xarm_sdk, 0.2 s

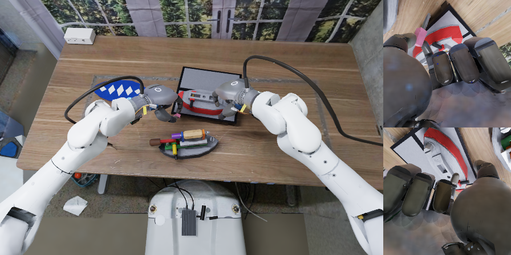R 503 -98 178, -1 3 -100, -99 -10 1, 32, tips -68 -143 227, -67 -186 228, -31 -144 132, -12 -150 119, 3 -158 114. L 499 52 152, -6 -20 -98, 97 -24 -1, 10, tips -61 155 217, -61 173 219, -29 146 128, -12 151 120, 5 160 111. Camera 121 -9 855, 42 1 -91, 0 -100 -2
right.set_servo_cartesian([502.7, -98.3, 178.2, 179.4, 1.9, -84.2])
right.set_gripper_position(288)
right.move_thumb(-67.7, -143.1, 227.1)
right.move_index(-67.0, -186.5, 228.1)
right.move_middle(-31.1, -144.4, 131.7)
right.move_ring(-12.2, -150.2, 119.5)
right.move_little(2.7, -158.0, 114.4)
left.set_servo_cartesian([498.7, 51.7, 152.1, -179.7, 11.9, 76.0])
left.set_gripper_position(89)
left.move_thumb(-61.3, 154.6, 217.4)
left.move_index(-61.5, 173.4, 218.7)
left.move_middle(-29.2, 145.9, 128.5)
left.move_ring(-11.6, 151.3, 120.4)
left.move_little(4.6, 160.3, 111.3)

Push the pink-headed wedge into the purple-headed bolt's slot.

right.set_gripper_position(274)
right.move_thumb(-67.8, -143.0, 227.1)
right.move_ring(-12.2, -150.1, 119.6)
left.set_servo_cartesian([474.9, 9.2, 193.5, -179.8, 25.6, 81.0])
left.set_gripper_position(0)
left.move_ring(-11.5, 151.3, 120.5)
